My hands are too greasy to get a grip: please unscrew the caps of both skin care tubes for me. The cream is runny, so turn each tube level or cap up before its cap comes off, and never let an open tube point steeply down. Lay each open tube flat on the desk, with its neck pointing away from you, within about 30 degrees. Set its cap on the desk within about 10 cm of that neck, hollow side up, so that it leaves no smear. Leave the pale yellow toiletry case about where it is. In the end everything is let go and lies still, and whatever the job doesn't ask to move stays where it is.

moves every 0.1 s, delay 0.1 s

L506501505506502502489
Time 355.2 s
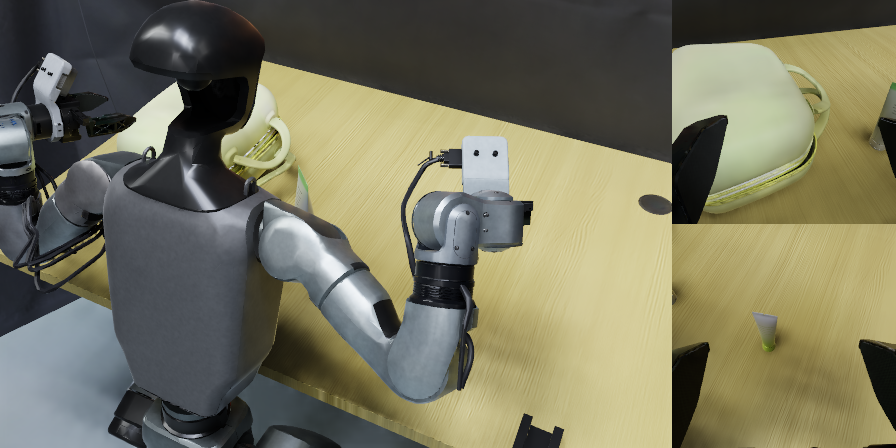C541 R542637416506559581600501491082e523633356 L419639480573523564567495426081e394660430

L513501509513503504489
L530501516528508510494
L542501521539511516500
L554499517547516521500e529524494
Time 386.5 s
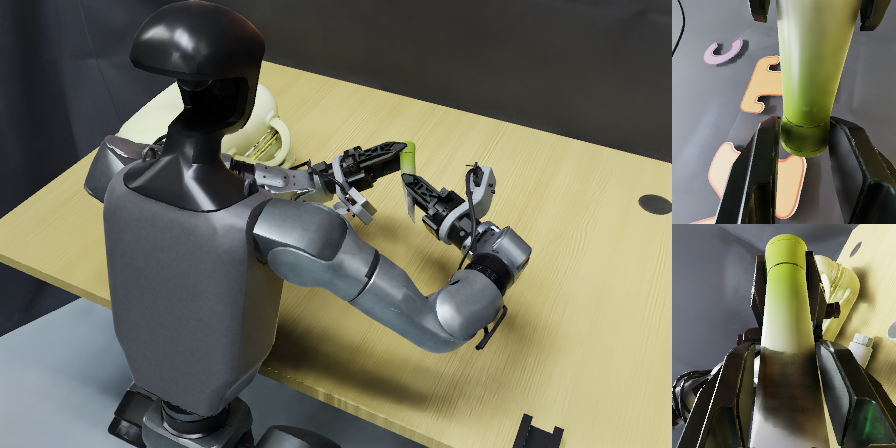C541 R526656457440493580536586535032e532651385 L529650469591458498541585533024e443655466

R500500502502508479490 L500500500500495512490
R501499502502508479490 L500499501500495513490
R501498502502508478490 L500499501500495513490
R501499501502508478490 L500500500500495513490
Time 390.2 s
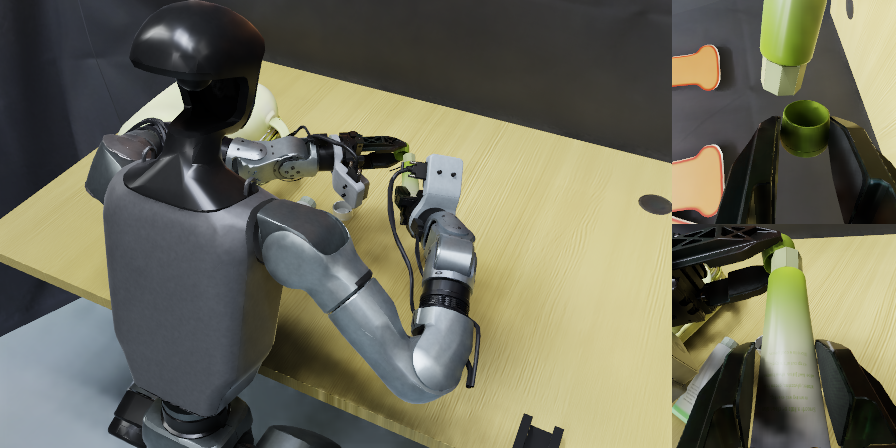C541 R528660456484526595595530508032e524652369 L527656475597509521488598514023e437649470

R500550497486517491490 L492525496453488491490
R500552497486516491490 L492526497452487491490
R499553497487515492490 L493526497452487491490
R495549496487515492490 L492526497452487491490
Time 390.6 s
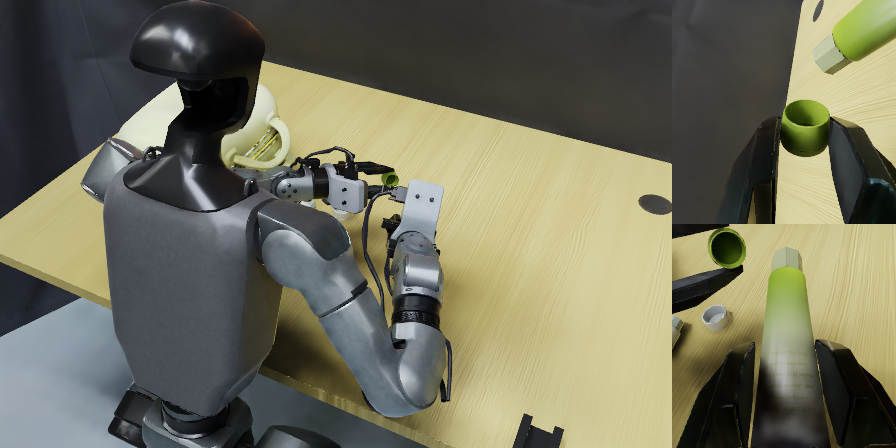C541 R528675455507539592597520484032e519658369 L523669474594517530498590456023e435662462

R491546495487515492490 L493527496452488491490e498527467
R486539492487514492490 L492529497452488492490e499524466
R482534490488512492490 L493529497452488492490
R482529488489509494490 L493530497456489492490
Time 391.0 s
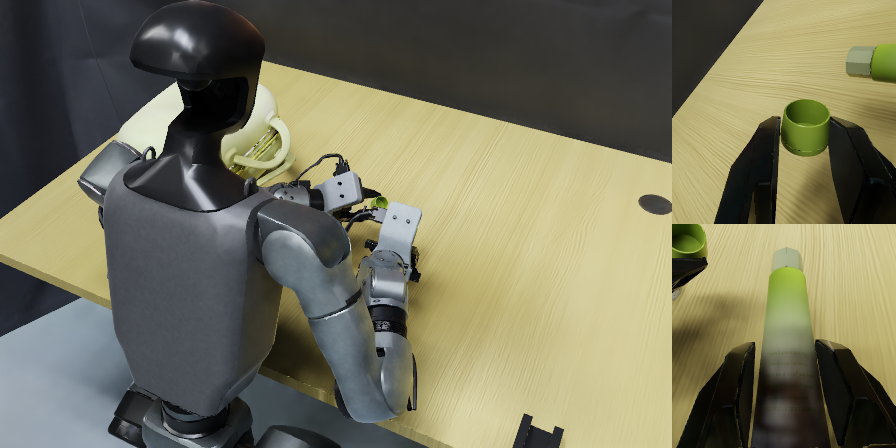C541 R526688454528547584593510463032e512664371 L519681473590529533516550415023e434671451

R482527488491506495490 L495532494458490493490
R486526490493503496490 L497532494470493494490
R489526492495502498490 L500530494481496495490
R491520495497500499490 L502522494491499496490
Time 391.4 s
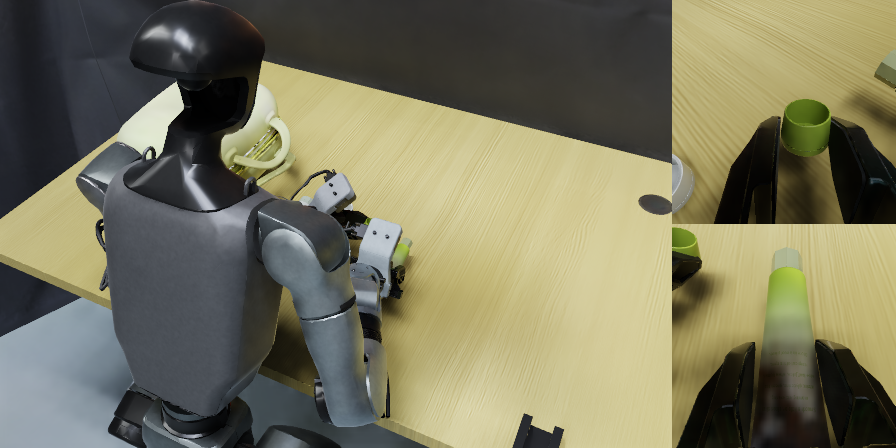C541 R523696451538551577589502455032e506667371 L516694474587538531530508405023e434675443

R491516496 L504514492495500497490
R491513497498498500490 L505507492497501497490
R491513498498498500490 L505505491498501498490
R491513498497498500490 L505504492
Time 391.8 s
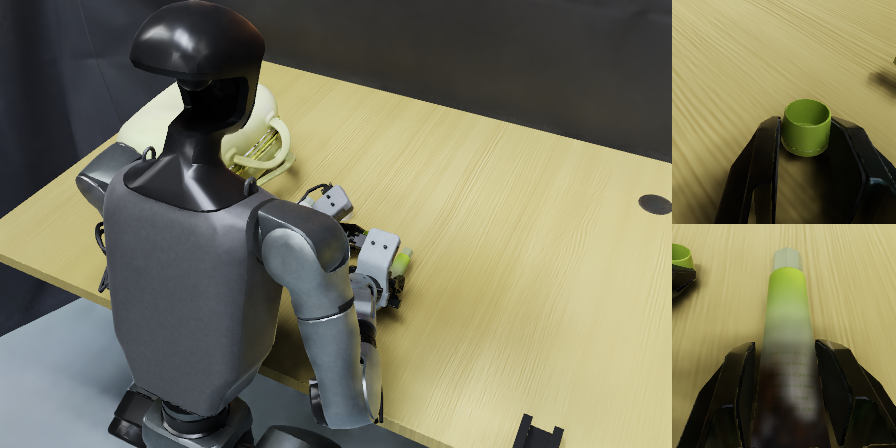C541 R524699451541551576588500453032e505667371 L516700474587539530532502405023e434675441

R491512498497498500490 L505502491
R491510498498498500490 L504502491
R491508499498498501490 L504503491
R491507499498498501490 L504503491
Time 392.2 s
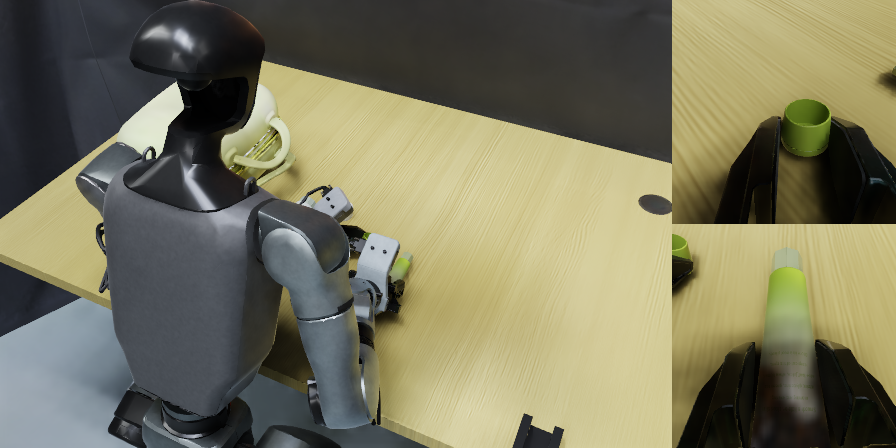C541 R524702451541551575588500452032e505668371 L516701474588537531533502405023e434675441

R490506498498497501490 L503503490
R491506498498497501490 L503502490
R491505498497498500490 L503502490
R491506498497498500490 L502502490
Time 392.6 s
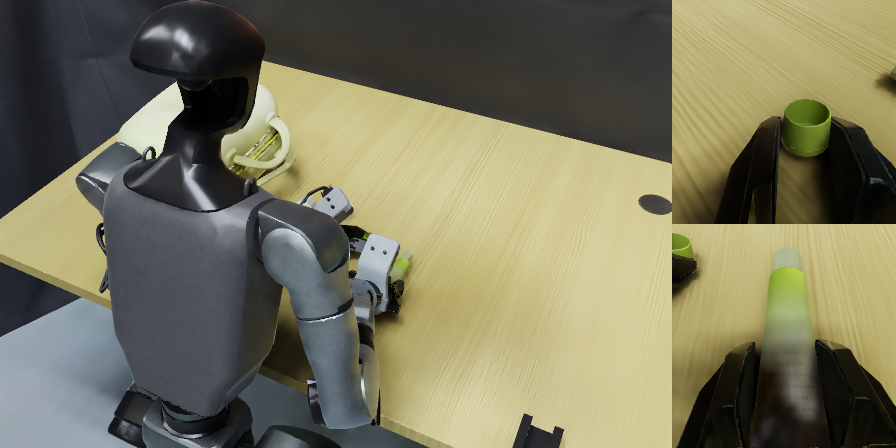C541 R523702451540551576588500453032e504668371 L516701474588536531533502405023e434675441

R492505498497498500490 L502502490
R494504498 L502502491
R496503498 L502502494
R498502498 L501502496
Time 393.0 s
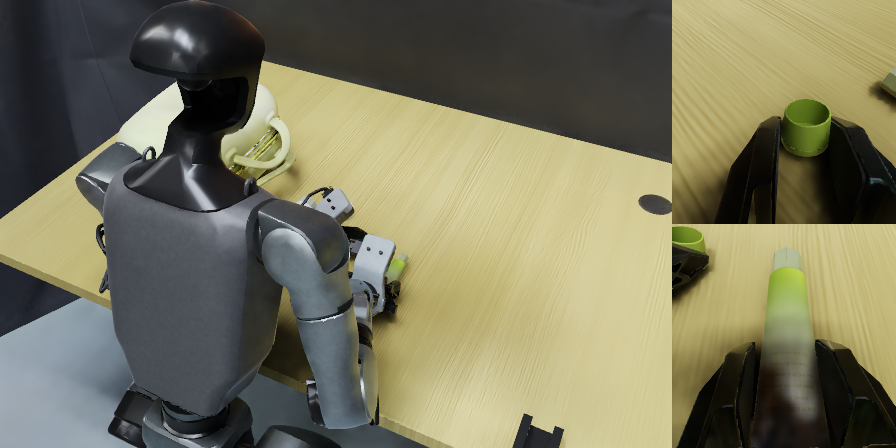C541 R522703451539552576589500454032e504668371 L517701473588537530532501405023e434676441

R499502499 L500502498
R500502499 L499502499
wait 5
R500501499500500500518 L500501500500500500518
R500501499500500500518 L500500500500500500518
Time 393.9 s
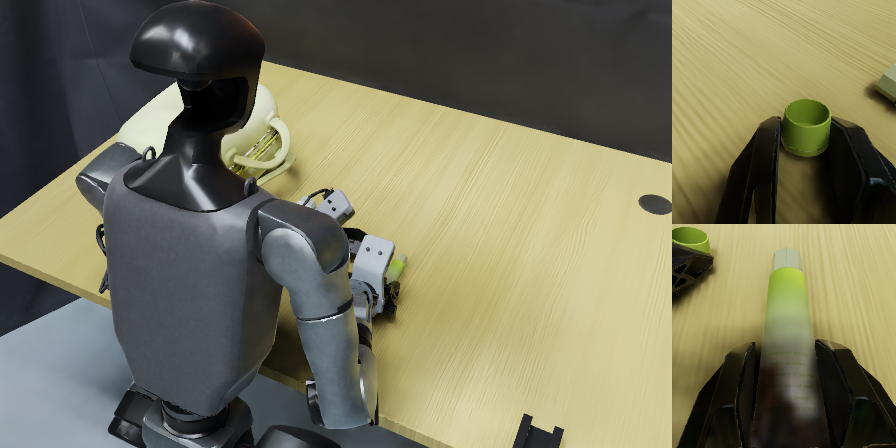C541 R522703451539552576589499454033e504668371 L517702473588537530532501405025e434676440

R500500500500500500514 L500500500500500500514
L502495502
L502496502
L501496501
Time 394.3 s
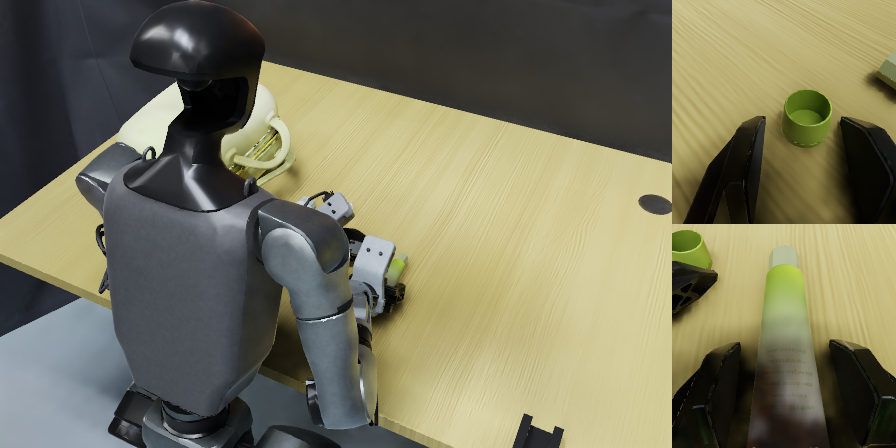C541 R522703450540552576589499454048e504668371 L516703472588538529532500405040e434676440

L502496501
R499495499 L498491500
R499490499 L495487499
R500480502504500499500 L489476496
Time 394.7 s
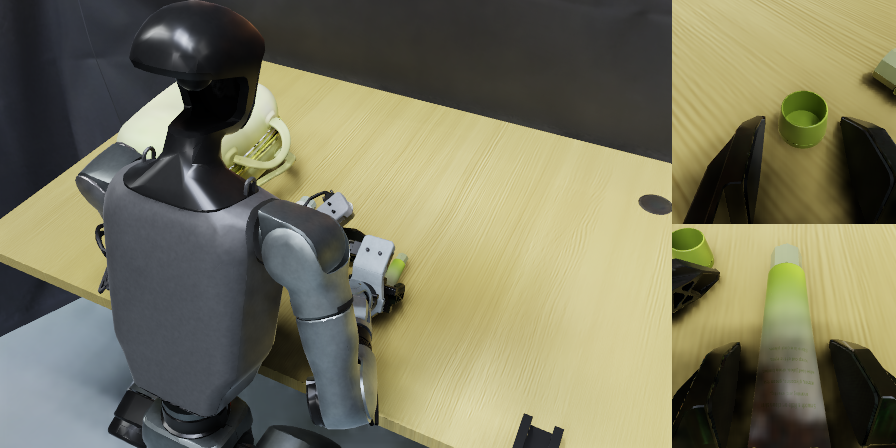C541 R521703450539553575589498455048e504668371 L516702471588538529531501405040e433676440

R503470506509501497500 L484468495
R508465512514501494500 L484465496
R509467515517501492500 L486467498
R510474514515501493500 L490476499
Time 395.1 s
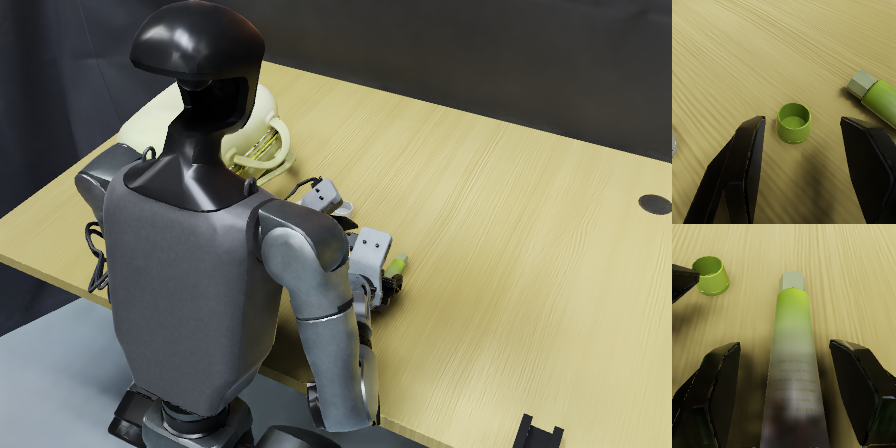C541 R521698451539549578590499456048e504667370 L512694469588538528530501405040e429676440

R507481511512501495500 L493484500
R504487508508500497500 L496492502
R502489506506500498500 L497496503
R502491504504500498500 L498499503
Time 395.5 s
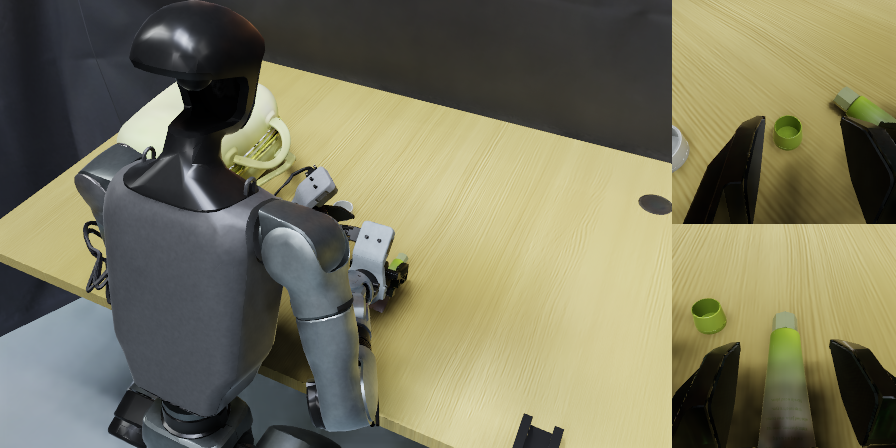C541 R523693453542538582589499455048e504667370 L510687468589537527529500404040e428676440

R502491504504501498500 L499499503
R502491504504501499500 L499499503
R502492504504501499500 L499499503
R502493503 L499499502
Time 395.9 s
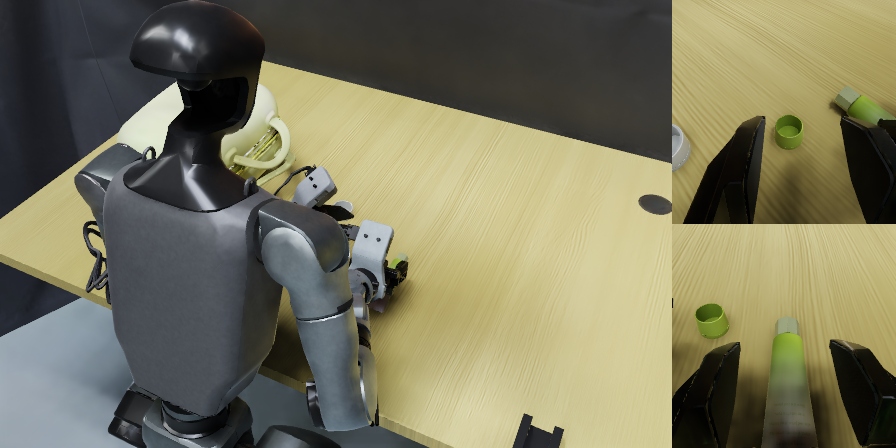C541 R523692454542536583589499455048e504667370 L510687468589537528530500405040e428676440

R501495502 L499499502
R501497500
R501498500
hold
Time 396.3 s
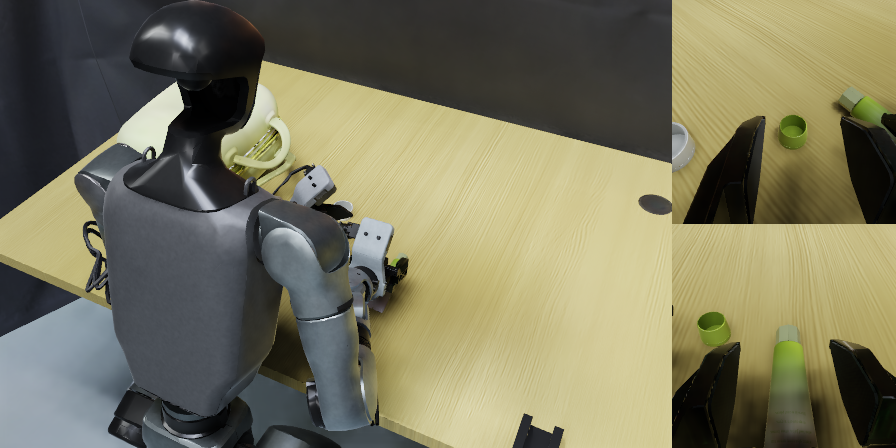C541 R523691455543534584589500455048e504667370 L510687469588537528531500405040e427676440

hold
hold
hold
hold
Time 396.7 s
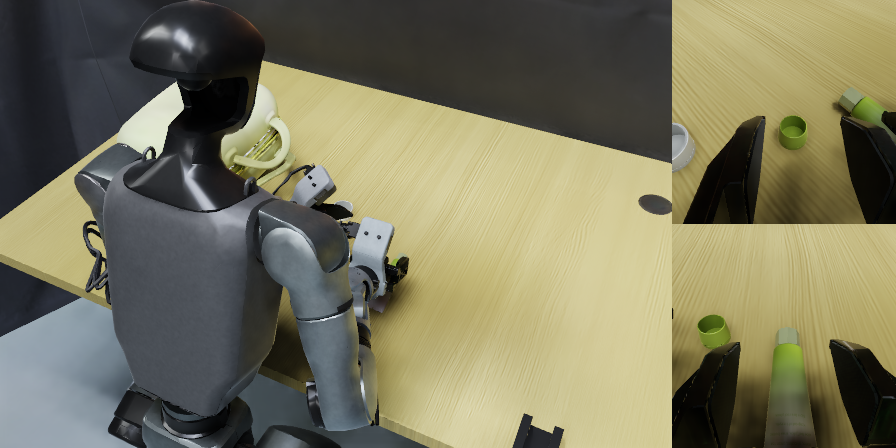C541 R523691455543534584589500454048e504667370 L510687469588537528531500405040e427676440

hold
hold
hold
hold
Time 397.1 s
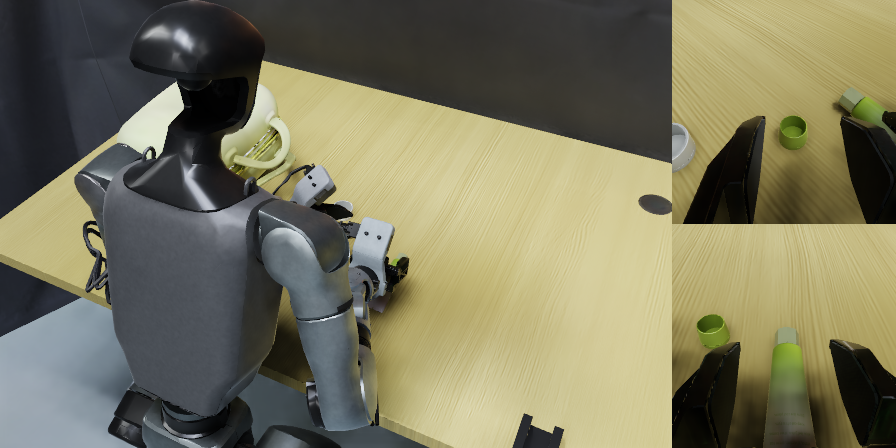C541 R523691455543534584589500454048e504667370 L510687469588537528531500405040e427676440

hold
hold
hold
hold
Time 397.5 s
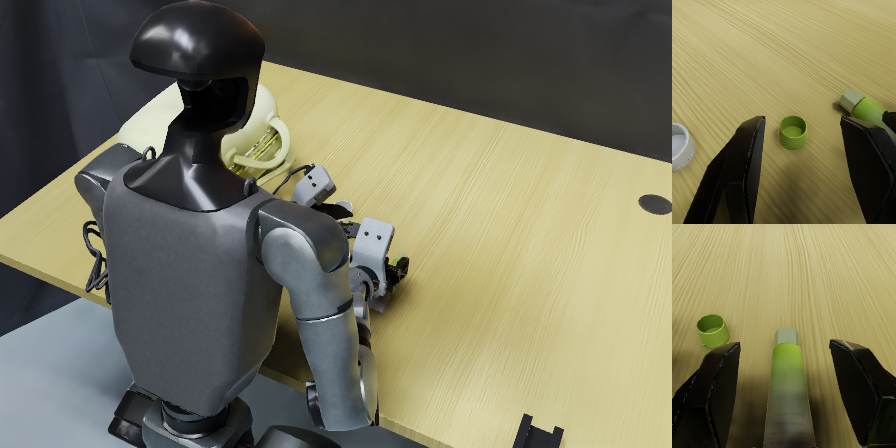C541 R523691455543534584589500454048e504667370 L510687469588537528531500405040e427676440

done
